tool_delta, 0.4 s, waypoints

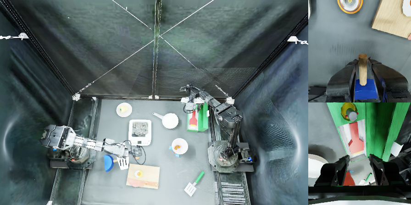R 306 1154 489, 23 86 -46, 91 -35 -21, 43. L -169 1181 170, -7 100 -3, 22 -1 -98, 14. Camera 1263, 2 90 43, 100 -3 0

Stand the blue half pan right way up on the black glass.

R424471474526497556501 L577506424476537448486
